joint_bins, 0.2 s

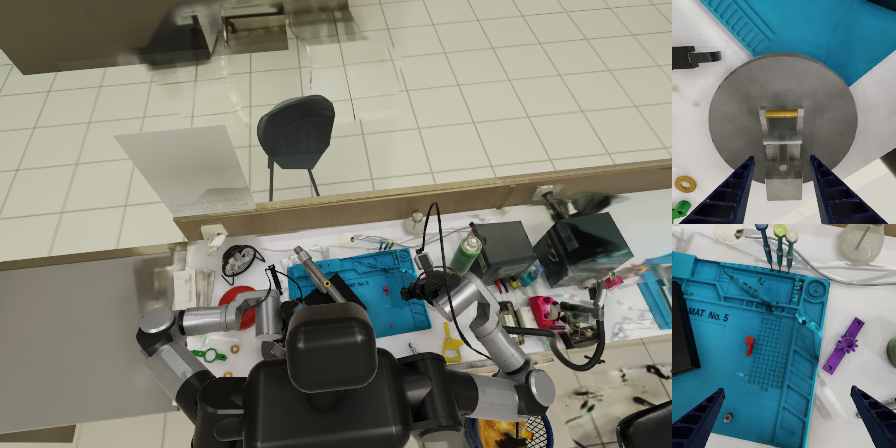R joints 3 -60 -19 -139 -63 84 -71, 338 -317 179, 53 15 -83, 26 -97 -1, 103. L joints -62 57 -67 -133 68 89 39, 227 137 80, 1 -1 -100, -63 -77 0, 48. Camera -83 -35 1323, 50 -3 -86, -11 -99 -2

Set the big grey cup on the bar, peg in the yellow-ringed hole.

128 128 128 128 128 128 128 255 128 127 121 128 123 124 126 120
